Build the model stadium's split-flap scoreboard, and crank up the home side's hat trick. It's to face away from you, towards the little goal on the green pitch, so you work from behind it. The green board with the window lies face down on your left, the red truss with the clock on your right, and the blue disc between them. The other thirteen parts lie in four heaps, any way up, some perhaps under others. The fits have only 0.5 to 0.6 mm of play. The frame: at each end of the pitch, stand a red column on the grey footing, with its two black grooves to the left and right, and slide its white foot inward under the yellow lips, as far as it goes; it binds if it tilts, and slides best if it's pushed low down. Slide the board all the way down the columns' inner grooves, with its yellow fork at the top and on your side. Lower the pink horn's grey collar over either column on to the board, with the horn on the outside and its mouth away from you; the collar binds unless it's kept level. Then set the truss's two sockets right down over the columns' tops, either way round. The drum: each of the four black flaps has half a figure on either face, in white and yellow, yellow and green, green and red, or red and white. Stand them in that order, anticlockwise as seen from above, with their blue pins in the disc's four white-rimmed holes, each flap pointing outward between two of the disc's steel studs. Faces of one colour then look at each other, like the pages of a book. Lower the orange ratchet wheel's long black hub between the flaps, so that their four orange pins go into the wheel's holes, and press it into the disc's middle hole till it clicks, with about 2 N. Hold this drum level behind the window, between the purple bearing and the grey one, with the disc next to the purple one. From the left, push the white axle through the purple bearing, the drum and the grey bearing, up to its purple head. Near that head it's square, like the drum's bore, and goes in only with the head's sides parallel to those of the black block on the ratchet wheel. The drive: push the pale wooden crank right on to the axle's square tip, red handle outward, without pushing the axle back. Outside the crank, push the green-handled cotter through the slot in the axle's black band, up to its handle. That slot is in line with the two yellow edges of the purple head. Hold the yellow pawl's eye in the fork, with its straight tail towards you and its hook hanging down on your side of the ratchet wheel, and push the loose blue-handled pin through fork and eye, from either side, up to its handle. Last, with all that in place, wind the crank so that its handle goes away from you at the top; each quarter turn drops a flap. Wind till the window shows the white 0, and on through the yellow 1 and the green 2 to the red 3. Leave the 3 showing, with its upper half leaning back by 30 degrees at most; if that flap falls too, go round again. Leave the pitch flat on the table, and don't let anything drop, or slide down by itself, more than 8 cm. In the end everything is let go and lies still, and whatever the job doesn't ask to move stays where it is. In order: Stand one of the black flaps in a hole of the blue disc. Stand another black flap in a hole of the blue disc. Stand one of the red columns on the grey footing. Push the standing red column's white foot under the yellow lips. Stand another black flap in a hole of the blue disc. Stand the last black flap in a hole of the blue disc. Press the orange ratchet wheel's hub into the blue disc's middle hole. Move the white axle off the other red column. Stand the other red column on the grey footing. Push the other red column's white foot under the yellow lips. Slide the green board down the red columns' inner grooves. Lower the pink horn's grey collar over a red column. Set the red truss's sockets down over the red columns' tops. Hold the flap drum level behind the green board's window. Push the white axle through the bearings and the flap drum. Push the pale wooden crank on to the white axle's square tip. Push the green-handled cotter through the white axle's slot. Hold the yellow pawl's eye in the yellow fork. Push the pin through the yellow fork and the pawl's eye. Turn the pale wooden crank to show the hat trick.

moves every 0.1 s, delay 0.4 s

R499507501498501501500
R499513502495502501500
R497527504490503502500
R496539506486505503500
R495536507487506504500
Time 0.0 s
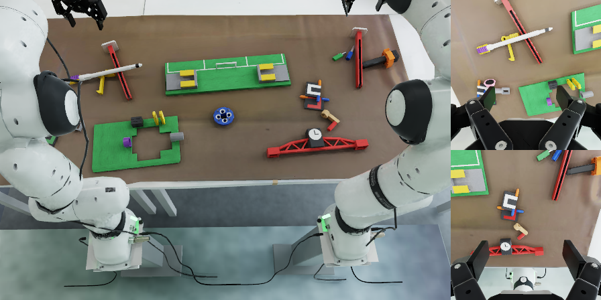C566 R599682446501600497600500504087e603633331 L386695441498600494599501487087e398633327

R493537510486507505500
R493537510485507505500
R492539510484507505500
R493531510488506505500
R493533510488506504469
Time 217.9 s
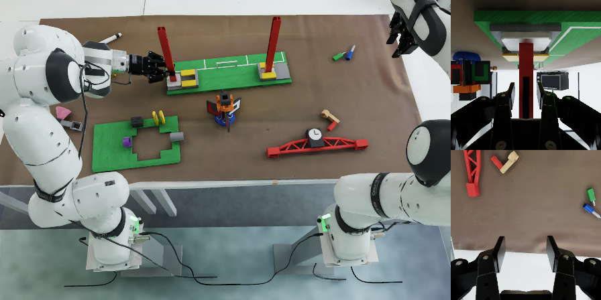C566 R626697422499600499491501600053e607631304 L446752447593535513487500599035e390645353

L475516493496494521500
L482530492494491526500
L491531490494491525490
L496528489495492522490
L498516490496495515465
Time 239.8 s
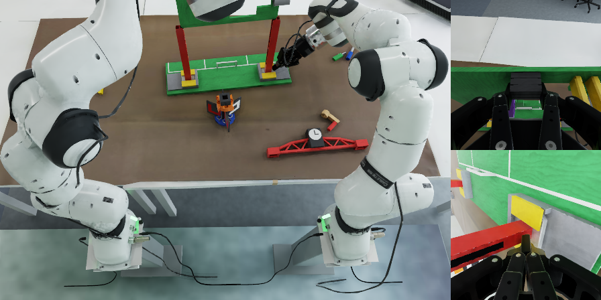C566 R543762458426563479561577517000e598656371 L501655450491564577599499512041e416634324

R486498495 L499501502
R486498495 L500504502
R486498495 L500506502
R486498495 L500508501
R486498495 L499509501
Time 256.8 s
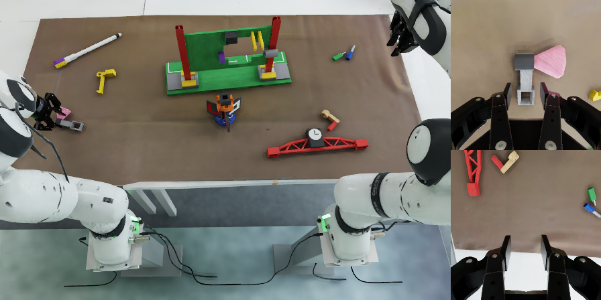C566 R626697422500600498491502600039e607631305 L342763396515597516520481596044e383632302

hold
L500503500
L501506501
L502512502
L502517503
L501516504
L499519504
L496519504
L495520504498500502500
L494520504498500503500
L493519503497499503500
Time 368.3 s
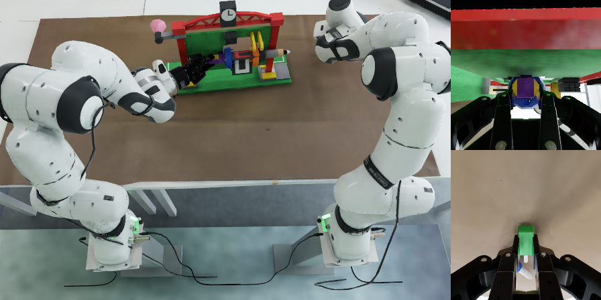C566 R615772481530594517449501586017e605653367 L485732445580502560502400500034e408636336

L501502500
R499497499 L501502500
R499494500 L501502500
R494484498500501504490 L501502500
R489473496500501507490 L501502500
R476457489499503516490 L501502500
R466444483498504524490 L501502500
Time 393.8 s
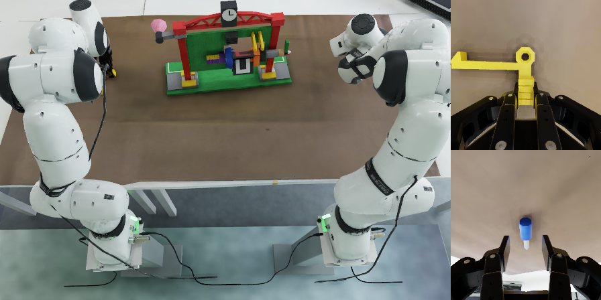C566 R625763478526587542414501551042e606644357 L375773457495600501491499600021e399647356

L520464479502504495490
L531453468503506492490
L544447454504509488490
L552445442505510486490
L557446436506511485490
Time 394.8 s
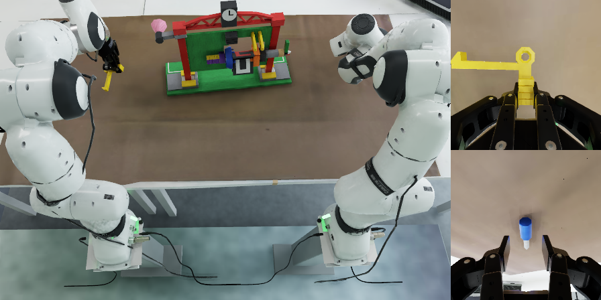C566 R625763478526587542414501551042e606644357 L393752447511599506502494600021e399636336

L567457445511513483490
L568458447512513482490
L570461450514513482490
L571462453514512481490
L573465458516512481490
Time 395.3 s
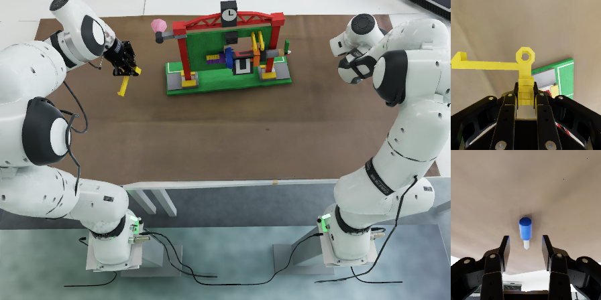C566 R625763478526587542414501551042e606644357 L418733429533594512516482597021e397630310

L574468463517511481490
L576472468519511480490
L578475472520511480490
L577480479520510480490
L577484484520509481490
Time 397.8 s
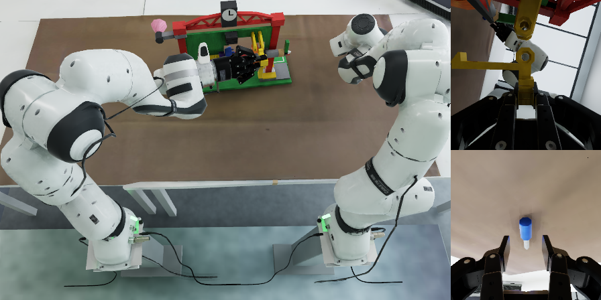C566 R625763478526587542414501551042e606644357 L529706422596502529495403525021e414633325

hold
hold
hold
hold
hold
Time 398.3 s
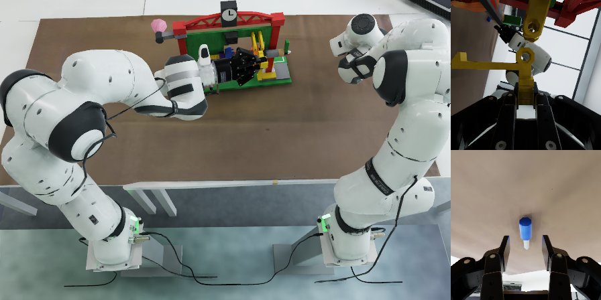C566 R625763478526587542414501551042e606644357 L529708422595504530496403525021e414634325

L499499501
L499499504500500499490
L498498505
L499498506
L500498504
L501498503
L502498502
L502498502
L502498502
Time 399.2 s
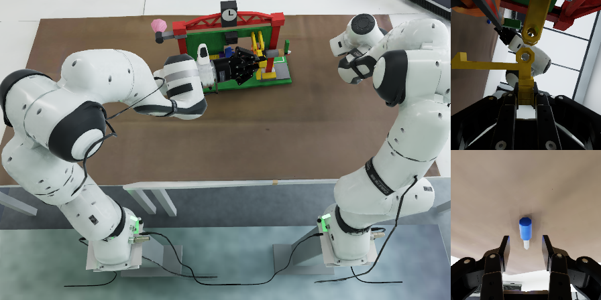C566 R625763478526587542414501551042e606644357 L528708423595504531496403525021e414634325

L502499502
L501499503
L501500503
L501500502
hold
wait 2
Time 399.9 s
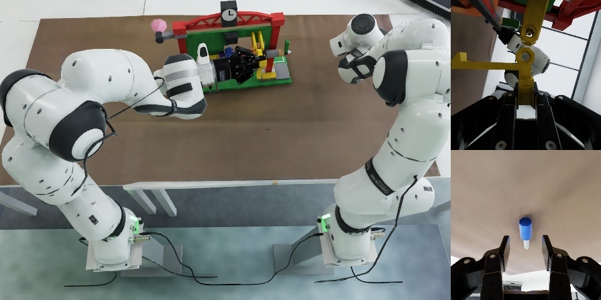C566 R625763478526587542414501551042e606644357 L528708423595503530495403525021e414634325

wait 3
L500500499499502500490
L500500500
L500500502
L500501503
L501501503
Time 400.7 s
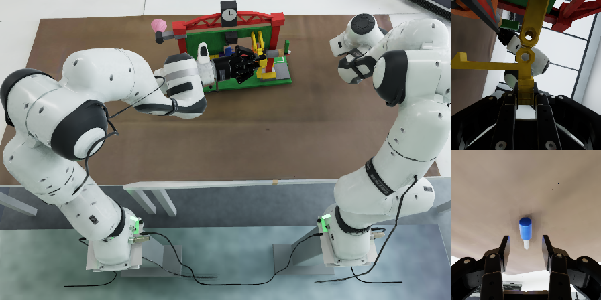C566 R625763478526587542414501551042e606644357 L528708424595503530495403525021e414634326

L501501503
L501501503
L501501502
L501501503
L500501504
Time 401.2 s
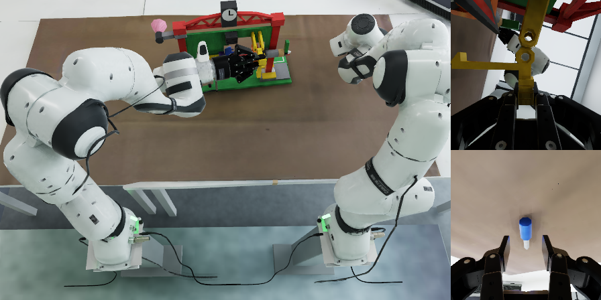C566 R625763478526587542414501551042e606644357 L528708424596503529495404526021e415634326

L500500507
L500500509
L500501509
L499501510
L499501510
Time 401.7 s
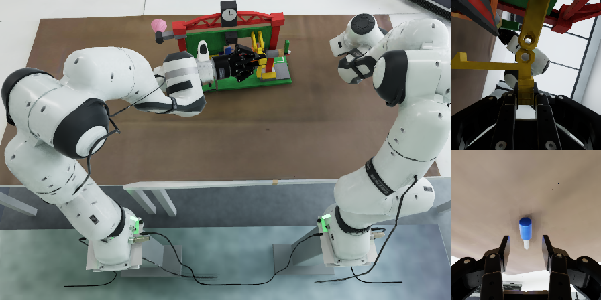C566 R625763478526587542414501551042e606644357 L528708425596503529495404526021e415634327

L500501509
L500501509
L500501509
L499501507
L500500505
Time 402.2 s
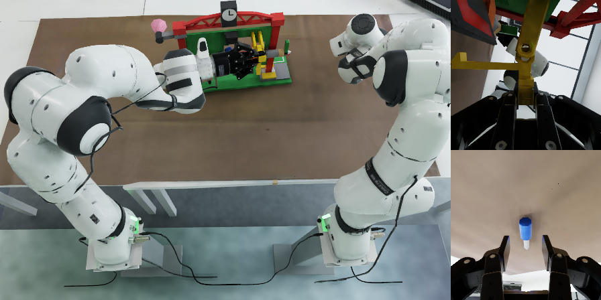C566 R625763478526587542414501551042e606644357 L528708428596503529495404526021e416635328

L500500503
hold
hold
hold
R501503501
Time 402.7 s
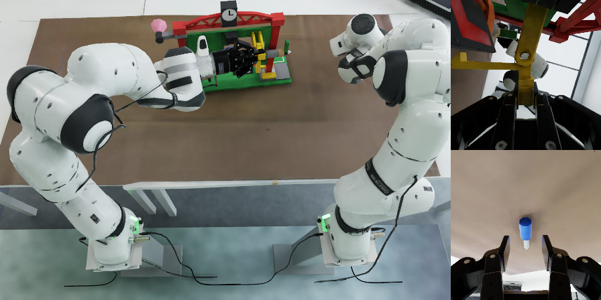C566 R625763478526587542414501551042e606644357 L528708430596503529495404526021e416635329

R502505502
R503511505
R505515508
R505514508
R506514510
R506513510
R506512510
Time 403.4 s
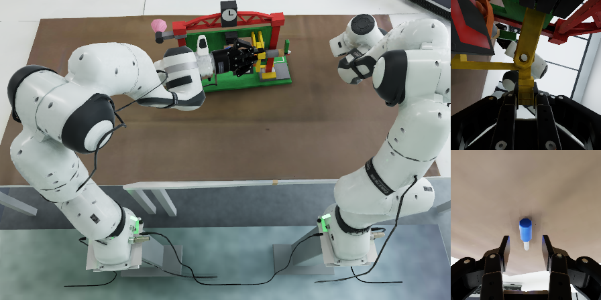C566 R625764478526587542414501551042e606645357 L528708430596503529495404526021e417635330

R506511509502499501500
R505511509
R505510509
R505508508
R505507508
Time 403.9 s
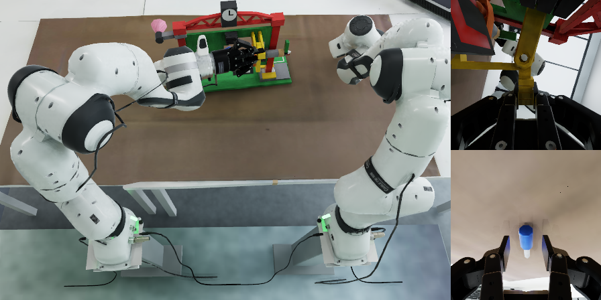C566 R626769479527587540414502551042e607647361 L528708430596503529495404526021e417635330

R504505507
R504504506
R503503505
R503502505
R503502505
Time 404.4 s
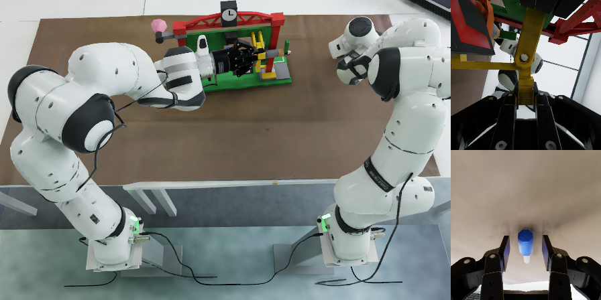C566 R627771481526588540414502551042e607649363 L528708430596503529495404526021e417635330

R503502505
R503502504
R503502502
R501501501
hold
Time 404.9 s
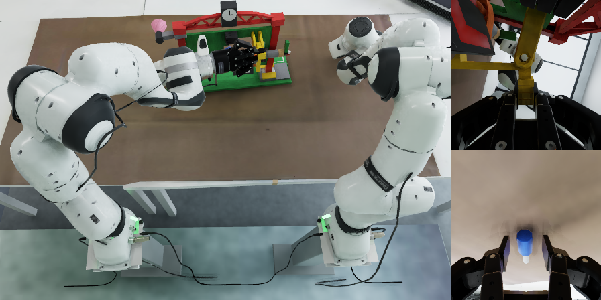C566 R627771481526587541414502551042e607649364 L528708430596503529495404526021e417635330

hold
hold
hold
R500499499500500499460
R500499499500500500460
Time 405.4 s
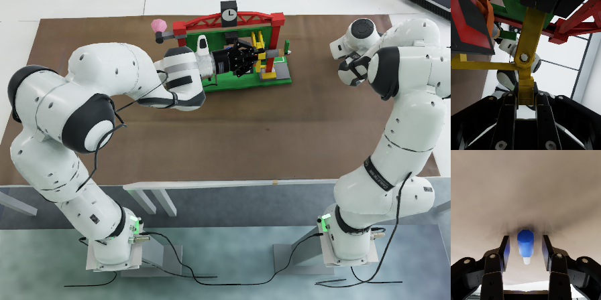C566 R628772482525587542414500551042e607650364 L528708430596503529495404526021e417635330

R500499499500501500460
R500499499500501500474
R500499499500501500482
R500499499500501500482
R500499499500501500482
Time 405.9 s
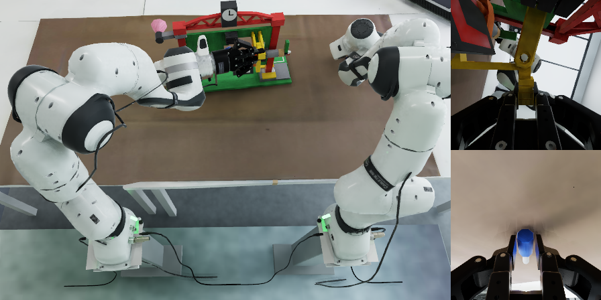C566 R628772482525587543413501550022e607650364 L528708430596503529495404526021e417635330

hold
hold
hold
hold
R500496499
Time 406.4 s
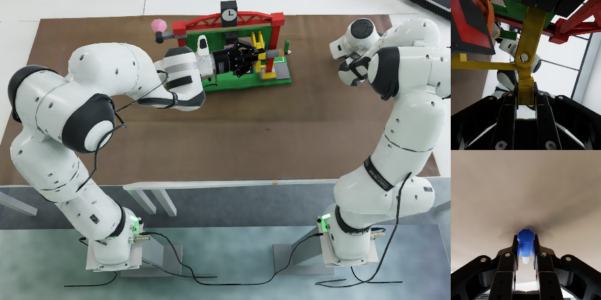C566 R628772482525587543414500551018e607650364 L528708430596503529495404526021e417635330

R500493499
R497484498501502502490
R495476497501505504490
R488466493503512509490
R482460488505518515490
R475457482507525521490
R471457476508529526490
R469459472508532529490
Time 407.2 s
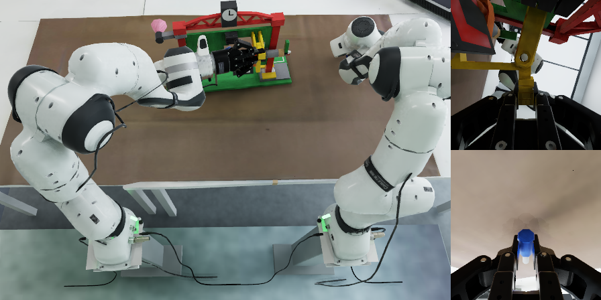C566 R627768484525586544415498553018e607649362 L528708430596503529495404526021e417635330

R468461471507533530490
R468464470506534530490
R468465471506534531490
R468467472505534531490
R469468472504534531490
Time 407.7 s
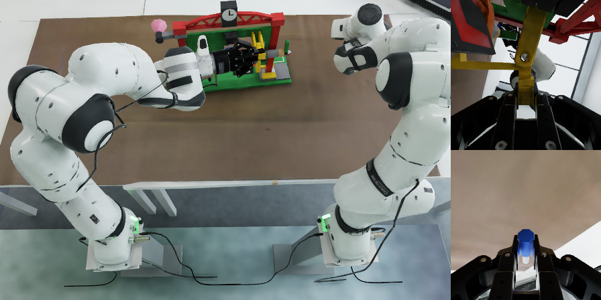C566 R618753482516587547440471575018e606642352 L528708430596503529495404526021e417635330

R469470473502533531490
R469471473502533532490
R468473474501533532490
R467474474500533532490
R466476474499533533490
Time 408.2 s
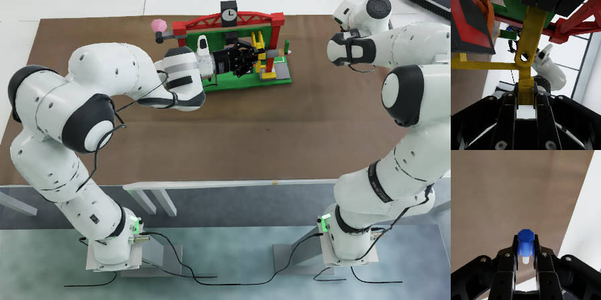C566 R607739476504587550491451587018e604636340 L528708430596503529495404526021e417635330

R466476475498532533490
R466478475497532533490
R466479475497532533490
R466481475496532534490
R466482475495531534490
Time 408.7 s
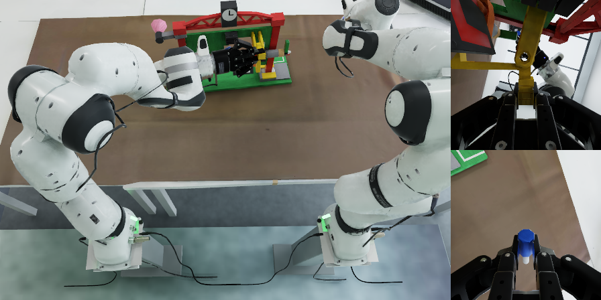C566 R596728470492585552546457578018e603632329 L528708430596503529495404526021e417635330

R467483475493531534490
R467484476493530534490
R467485477492530534490
R467487477491530534490
R467489476490530534490
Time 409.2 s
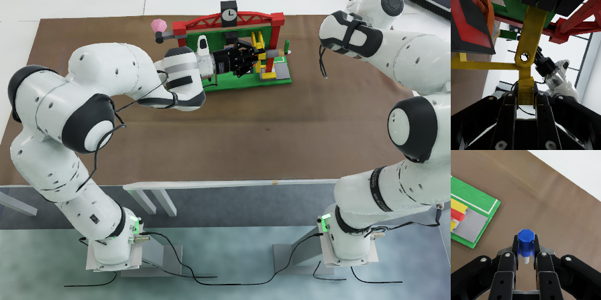C566 R584720464479582554585488551018e601631321 L528708430596503529495404526021e417635330

R467489476489529534490
R467491476488529535490
R468492477487528535490
R468493477486528535490
R468494477486527534490
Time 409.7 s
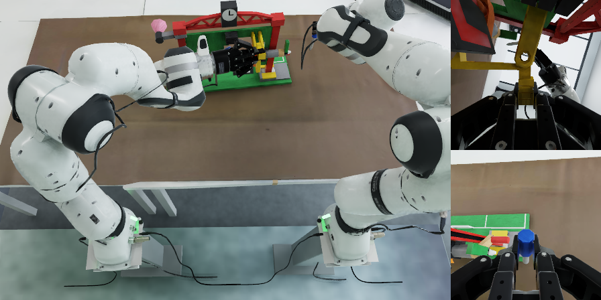C566 R573714459468577555594530513018e601630314 L528708430596503529496404526021e417635330

R468496478485527534490
R468497477484526534490
R469499477483526534490
R470499478482525534490
R472500479483523532490
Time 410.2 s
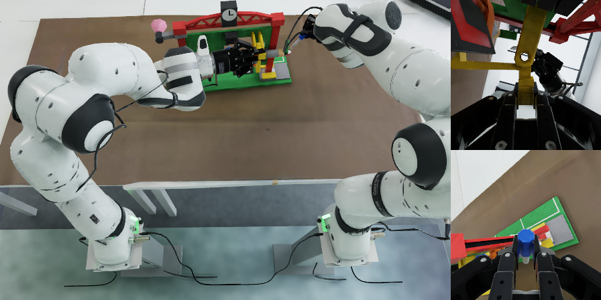C566 R562711454456571555572564473018e600630309 L528708430596503529495404526021e417635329

R475500481484520529490
R481501483488515522490
R486500486491512517490
R492500489495508511490
R495499490497505507490
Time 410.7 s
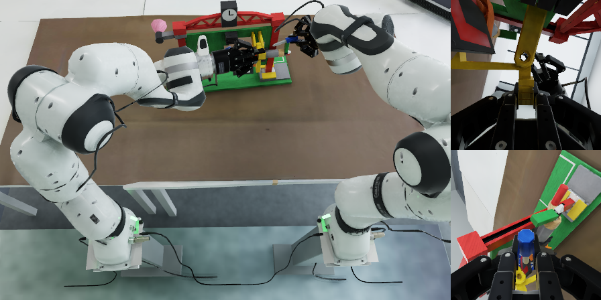C566 R551711448447565554529574440018e600631307 L528708430596503529495404526021e417635329

R498499491499503505490
R498498492500502504490
R498498492500501503490
R498498492501501503490
R499498493
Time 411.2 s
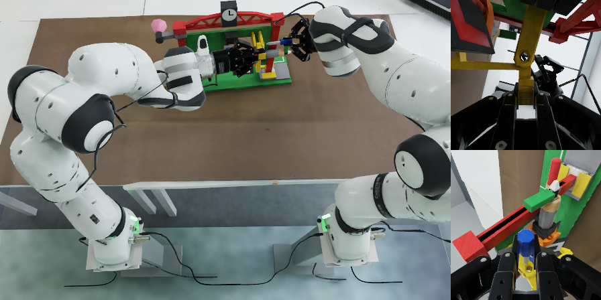C566 R547712446443562554511570430018e600631306 L528708430596503529495404526021e417635329

R500499494
R501500497
hold
R502501502
R501501503
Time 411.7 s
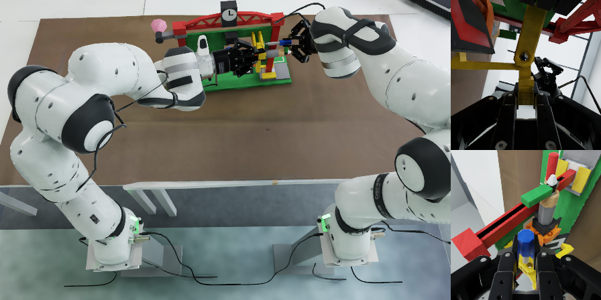C566 R546711445442561554507570429018e600631305 L528708430596503529495404526021e417635329

R501501503
R501501503
R501501503
R500501503
R499501502
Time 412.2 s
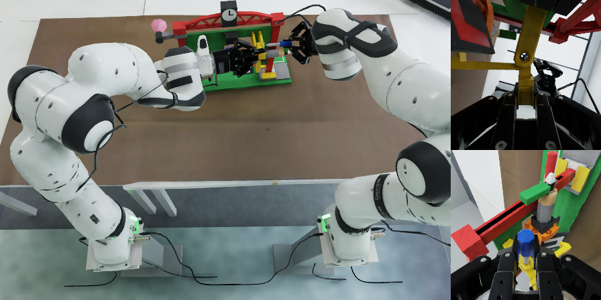C566 R546711444442560555507571430018e601631303 L528708430596503529495404526021e417635329

R499501502
R499501502
R499501502
R499501502
R499500502
R499500502
R499499502
R499499502
R500499502
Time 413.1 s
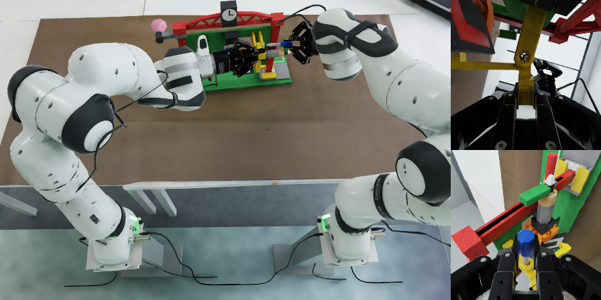C566 R547711444442560555507571430018e601631304 L528708430596503529495404526021e417635329

hold
hold
hold
hold
hold
R498501499
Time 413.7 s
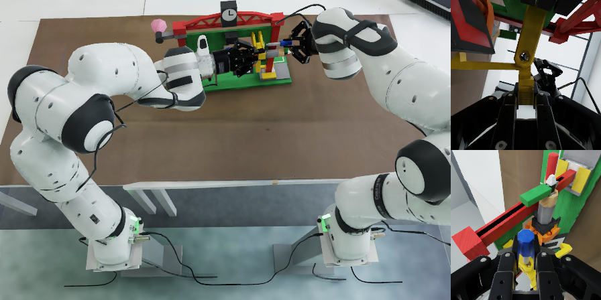C566 R547711444442560555507571430018e600631304 L528708430596503529495404526021e417635329

R496501499499500499490
R495502499
R494502499
R497501500
hold
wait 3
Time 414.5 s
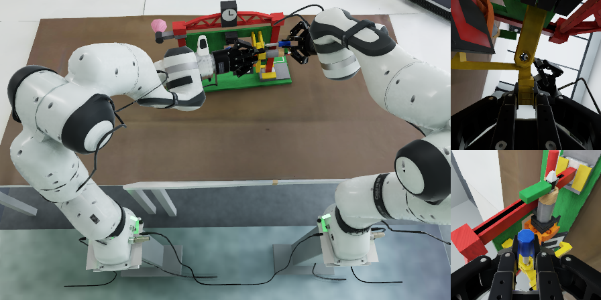C566 R545711444442561554508571430018e600631304 L528708430596503529495404526021e417635329

R501501501
R501501501499502499490
R501502501
R500502501
hold
hold
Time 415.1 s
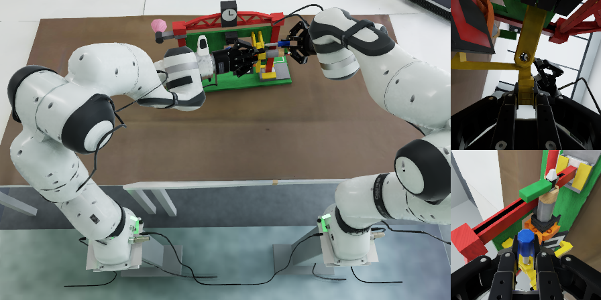C566 R545711444442561554508571430018e600631304 L528708430596503529495404526021e417635329

hold
hold
hold
hold
R499500499 L501500500
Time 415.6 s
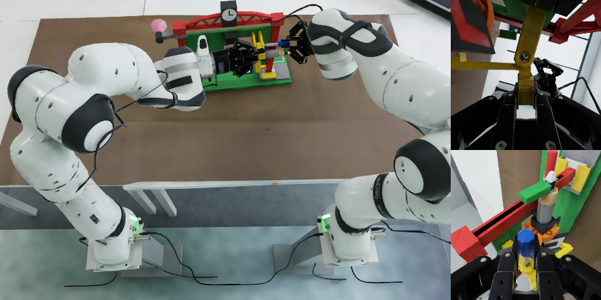C566 R545712444443561555507570429018e600631305 L528708430596503529495404526021e417635329

R498499499
R497499498
R496499498
R495499498
R496500498
R497500499
R498500499
R497500499
R495500499
